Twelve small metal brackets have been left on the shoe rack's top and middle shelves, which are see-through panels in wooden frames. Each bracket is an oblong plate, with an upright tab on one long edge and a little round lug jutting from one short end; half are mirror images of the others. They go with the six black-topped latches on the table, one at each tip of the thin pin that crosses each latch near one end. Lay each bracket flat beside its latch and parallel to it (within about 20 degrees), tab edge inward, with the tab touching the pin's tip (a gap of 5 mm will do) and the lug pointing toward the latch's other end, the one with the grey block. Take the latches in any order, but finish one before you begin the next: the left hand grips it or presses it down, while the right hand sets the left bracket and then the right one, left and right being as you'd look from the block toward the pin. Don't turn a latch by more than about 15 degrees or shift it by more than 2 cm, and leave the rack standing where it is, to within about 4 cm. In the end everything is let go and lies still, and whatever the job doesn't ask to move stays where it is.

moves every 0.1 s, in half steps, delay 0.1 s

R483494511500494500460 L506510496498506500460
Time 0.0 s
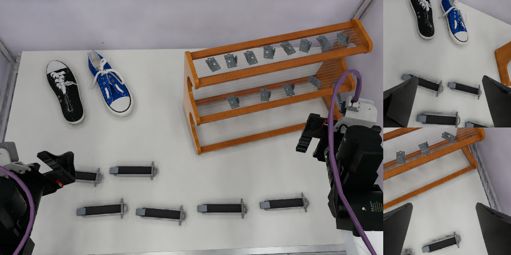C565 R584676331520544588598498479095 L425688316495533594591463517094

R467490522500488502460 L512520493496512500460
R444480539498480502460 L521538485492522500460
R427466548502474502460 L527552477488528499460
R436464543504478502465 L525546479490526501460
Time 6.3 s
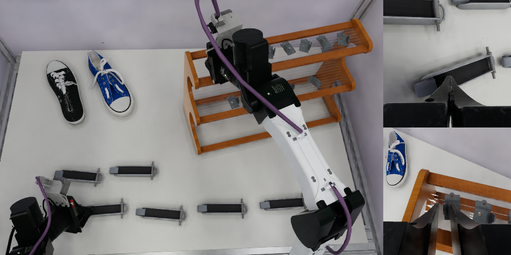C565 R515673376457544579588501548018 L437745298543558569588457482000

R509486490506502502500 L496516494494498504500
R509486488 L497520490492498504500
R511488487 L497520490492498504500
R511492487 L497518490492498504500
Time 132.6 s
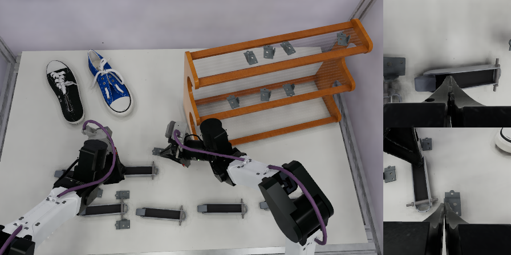C565 R483735336406530515518505598002 L457746328526574562593464503000

R484492505510492507499 L495516488494500504500
R486496505510492507499 L495518488492500504500
R486502505510494505499 L493518488492500504500
R488500505510494505499 L493516488494500504500
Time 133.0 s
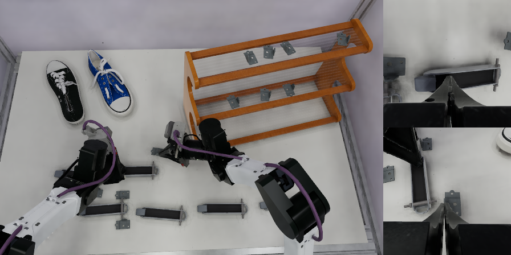C565 R482736336405529514516505599002 L457746328526574562593464503000

R488494505510494505499 L493518488492500504500
R488488505510494507499 L493518488492500504500
R488484503510494507499 L493518488492500504500
R490484503510496507499 L493516488492500504500
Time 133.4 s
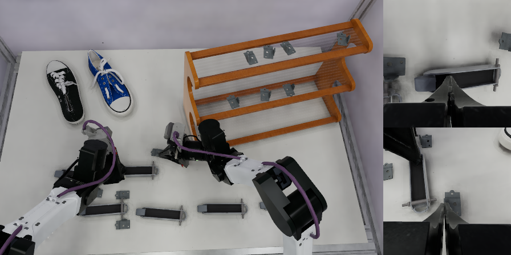C565 R482738336405529514516505599002 L457746328526574562593464503000

R490486503508496504499 L493516488492500504500
R492488504508496504499 L493516488494500504500
R494492502504496502499 L493518488492500504500
R496498500 L495516488492500504500
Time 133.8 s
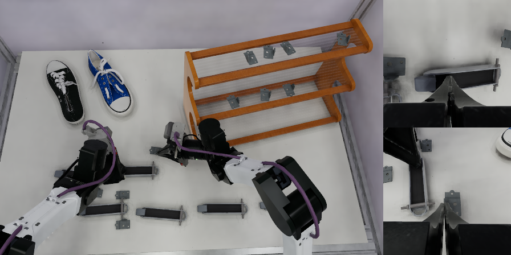C565 R481736337405527513514502599002 L457746328526574562593464503000

L493518488492500504500
L493518488492500504500
L493516488492500504500
L495516488492500504500
L495516488494500504500
R494518498500500500499 L493518488492500504500
R490532495502500502499 L493518488494500504500
R488534495 L493516488494500504500
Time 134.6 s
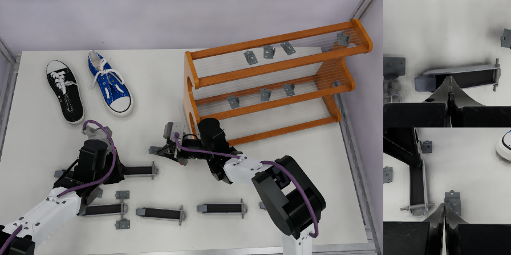C565 R480737337404526513513501599002 L457746328526574562593464503000

R490534493 L493516488492500504500
R492524492500500500499 L493518488492500504500
R494516494 L493518488492500504500
R496516492 L493516488492500504500
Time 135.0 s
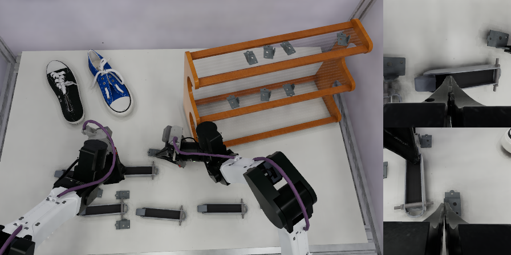C565 R479742337404525512513501599002 L457746328526574562593464503000

R496514492 L493516488494500504500
R497510490 L493518488492500504500
R497508488 L493516488492500504500
R497508484 L493518488492500504500
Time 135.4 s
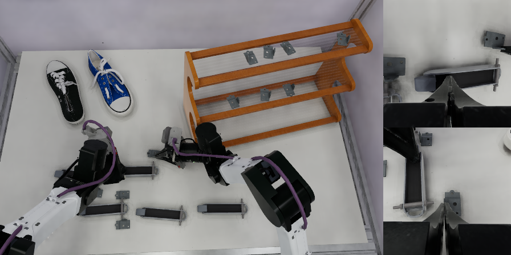C565 R479743337404525512512500599002 L457746328526574562593464503000

R499510480 L493518488492500504500
R501514476 L495516488492500504500
R505516474496504498499 L495516488492500504500
R505512480496504498499 L493516488492500504500
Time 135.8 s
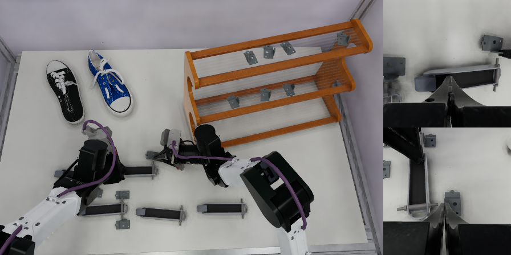C565 R478743335404525510511500599002 L457746328526574562593464503000

R505508488496506498499 L493518488494500504500
R505506490496506498499 L493518488494500504500
R505506490496504498499 L493518488492500504500
R505506490496504498499 L493518488492500504500
R505506490496504498499 L493516488492500504500
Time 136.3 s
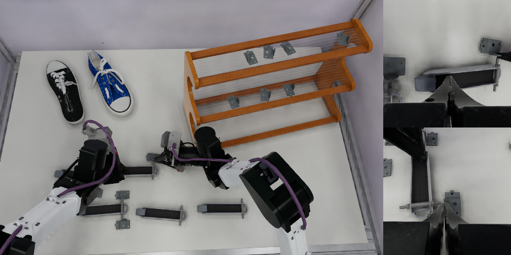C565 R478744334404525511511499599002 L457746329526574562593464503000

R503504490496504498499 L493518488492500504500
R500500494 L493518488492500504500
R500496496 L493518488492500504500
R502498496 L493516488492500504500
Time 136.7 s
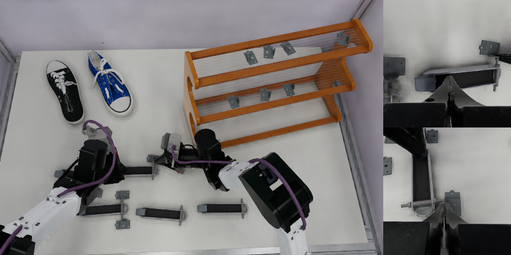C565 R479745333404525512512500599002 L457746329526574562593464503000

R502498496 L495518488492500504500
R500498496 L495518488492500504500
R500498496 L493516488492500504500
L493518488492500504500
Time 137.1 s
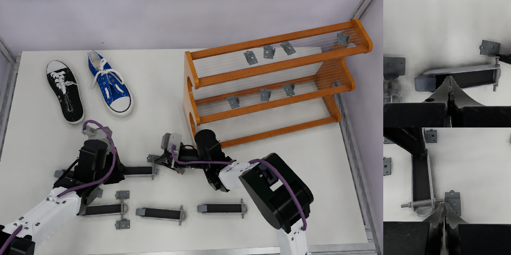C565 R479745333404526513514500599002 L457746329526574562593464503000

L493516488494500504500
L493516488492500504500
L493518488492500504500
L495516488492500504500
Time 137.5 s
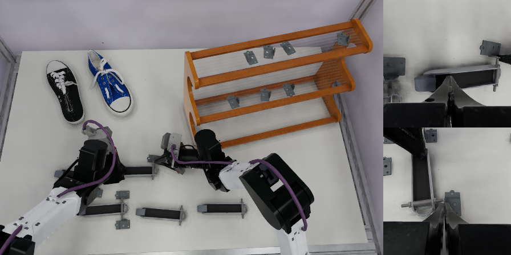C565 R479745333404526513514501599002 L457746329526574562593464503000

R498498498500498500514 L495518488492500504500
R498498498500498500511 L493518488492500504500
R498498498500498500509 L493516488494500504500
L493518488492500504500
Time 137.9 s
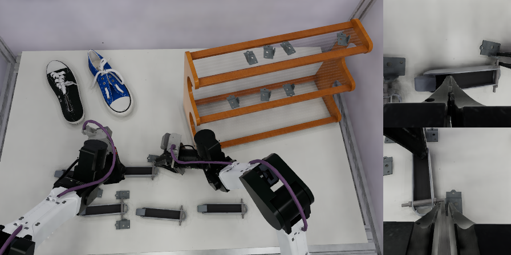C565 R479745333405527513514501599013 L457746329526574562593464503000

L493516488494500504500
R498496502 L493516488492500504500
R510488503 L493516488494500504500
R520480503 L493516488494500504500
R526468501 L495516488494500504500
R532460502 L493516488492500504500
R544456508498510496505 L493516488492500504500
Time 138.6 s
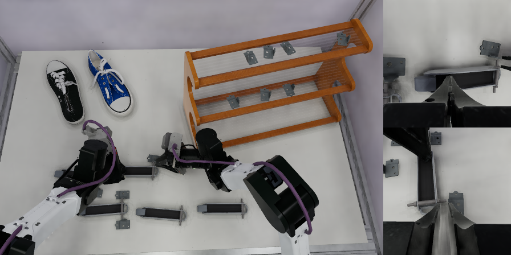C565 R480741331404526510511502599013 L457746329526574562593464503000

R555454515496520492505 L493516488494500504500
R579446520495534488505 L495516488494500504500
R595440527493546486500 L493516488492500504500
R614438532493556484500 L493516488492500504500
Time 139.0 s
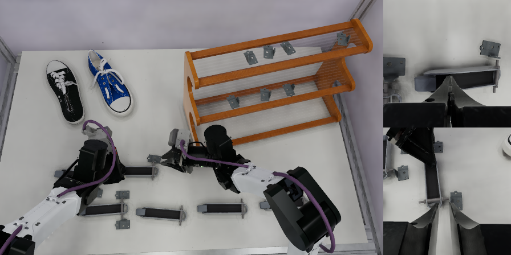C565 R486730330405527515516502599017 L457746329526574562593464503000

R626440537491562485500 L493516488492500504500
R636448545491562485500 L495516488494500504500
R639456552487562485500 L495516488494500504500
R639462564485558487500 L493516488494500504500
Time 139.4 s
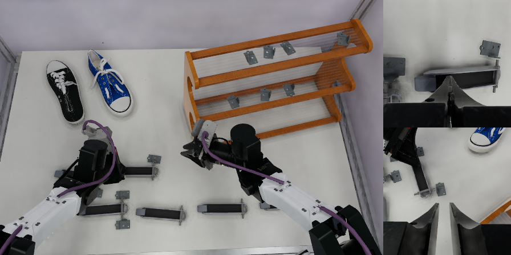C565 R502713333411528536538500593018 L457746329526574562593464503000

R634466569483556487500 L493516488492500504500
R628454579487552489500 L493516488492500504500
R626440585490550491500 L495516488494500504500
R626434583492548494500 L495516488492500504500
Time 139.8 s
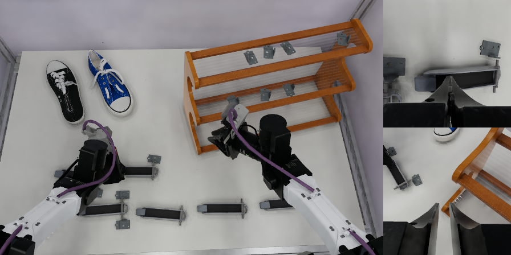C565 R520705341423533554558503581018 L457746329526574562593464503000

R628434579492548494500 L493516488492500504500
R630436573492548494500 L493516488494500504500
R632436571492548494500 L495516488494500504500
R634440569492550496500 L495516488494500504500
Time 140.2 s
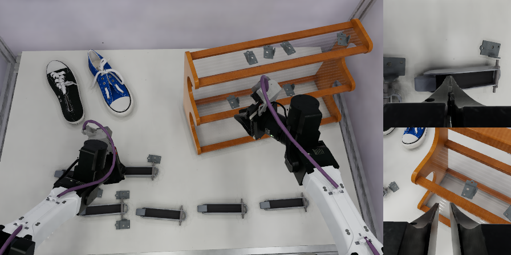C565 R537692352435534568573503568018 L457746329526574562593464503000

R636442570492552496500 L493516488492500504500
R625460567490548495500 L493516488492500504500
R615476562488544495500 L493516488492500504500
R607484558488542495500 L495516488494500504500
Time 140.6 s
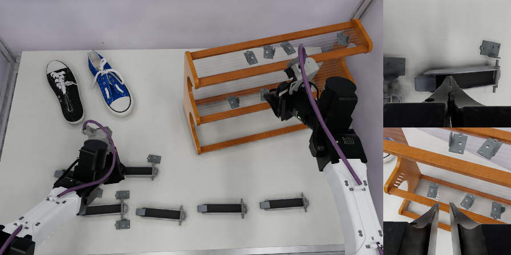C565 R554678360450533580585502553018 L457746329526574562593464503000

R582498547488534495500 L493516488494500504500
R583494549492534498500 L493516488492500504500
R589490553492534498500 L493516488492500504500
R603480562494538498500 L495516488494500504500
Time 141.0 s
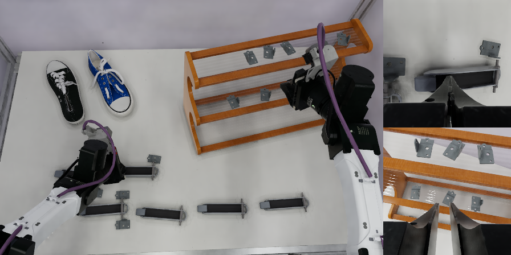C565 R563675364460536584591503542018 L457746329526574562593464503000

R591486555496534496500 L495516488494500504500
R589490553496534496500 L493516488494500504500
R589492555494534496500 L493516488494500504500
R603484566496536496500 L493516488492500504500
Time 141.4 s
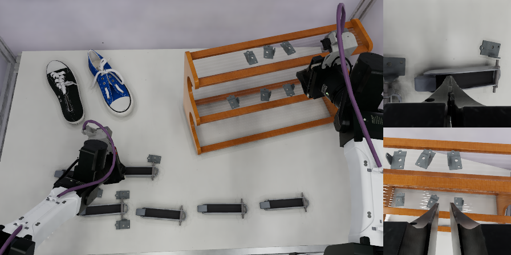C565 R573670370469536588595502532018 L457746329526574562593464503000

R591492557496532498500 L495516488492500504500
R595498553496534498500 L495516488494500504500
R593498555496534498500 L493516488494500504500
R605488566498538496500 L493516488494500504500
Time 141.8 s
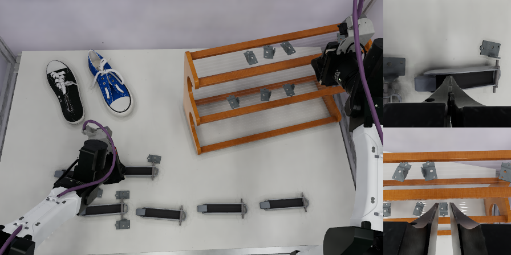C565 R582666376479537590598502522018 L457746329526574562593464503000

R591496557498532496500 L495516488492500504500
R597502555498534498500 L493516488492500504500
R597504553498534498500 L493516488494500504500
R601496560502536498500 L495516488494500504500
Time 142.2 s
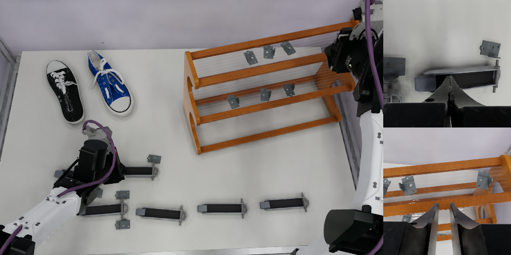C565 R591662383488536592599502513018 L457746329526574562593464503000

R589502551500532498500 L495516488494500504500
R582512545500530498500 L493516488494500504500
R576516540500526498500 L493516488492500504500
R574514540500526498500 L493516488492500504500
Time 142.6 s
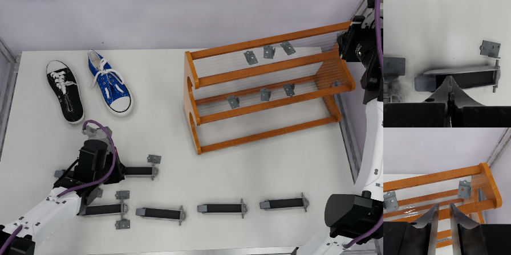C565 R598660389496535594600502504018 L457746329526574562593464503000

R572514538500524496500 L493516488494500504500
R568514534500524496500 L495516488494500504500
R559516527500520498500 L493516488494500504500
R555518525500520498500 L493516488494500504500
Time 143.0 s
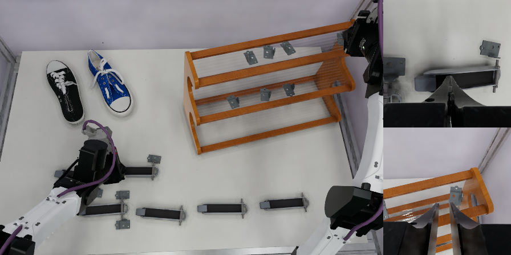C565 R602660392500534594600501500018 L457746329526574562593464503000

R555520527500518498500 L493516488492500504500
R554522529500518498500 L495516488492500504500
R556524531500518496500 L493516488494500504500
R555524527500518496500 L493516488494500504500
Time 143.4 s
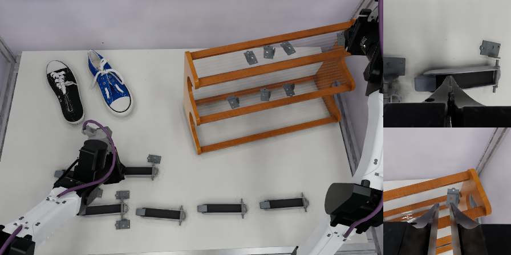C565 R603661394501534594600502498018 L457746329526574562593464503000

R551520523500518496500 L495516488492500504500
R547512521502516496500 L493516488492500504500
R547510519502516496500 L493516488492500504500
R545510518502514496500 L493516488492500504500
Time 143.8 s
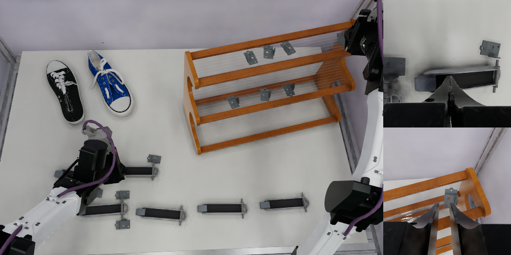C565 R604662394502535594600502497018 L457746329526574562593464503000

R545510518502514496500 L495516488494500504500
R541510518502514498500 L493516488494500504500
R527506514502510498500 L493516488494500504500
R512496507504504498500 L493516488492500504500
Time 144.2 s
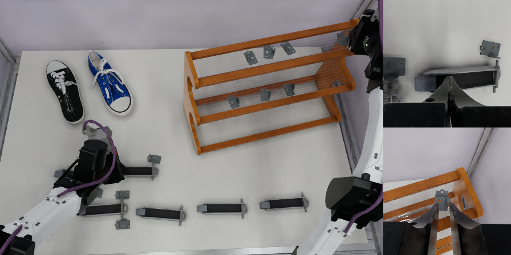C565 R609665396508536593600501491018 L457746329526574562593464503000

R500486502 L493516488494500504500
R496484500 L493516488494500504500
R496490498 L493516488494500504500
R494492496 L493516488492500504500
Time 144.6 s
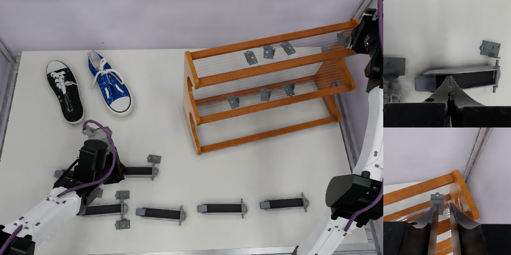C565 R611664397510534594599500490018 L457746329526574562593464503000

R494494494 L493516488492500504500
R496496494 L493516488494500504500
R496496494 L495516488494500504500
R496496494 L493516488492500504500
R496496494 L493516488492500504500
R496498494 L495516488494500504500
R498498494 L495516488494500504500
L493516488492500504500
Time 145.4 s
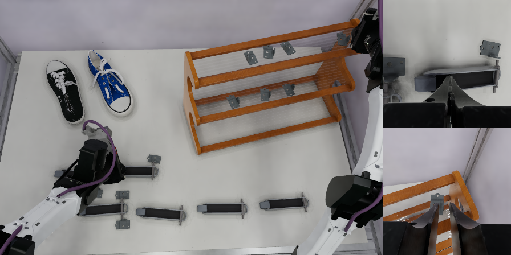C565 R611664397510534594599500490018 L457746329526574562593464503000

L493516488492500504500
R500504502 L493516488494500504500
R500506502 L493516488494500504500
R500504502 L495516488492500504500
R500504502 L493516488492500504500
R497512510500502500500 L493516488494500504500
R495520516504504500500 L495516488494500504500
R497524520 L493516488494500504500
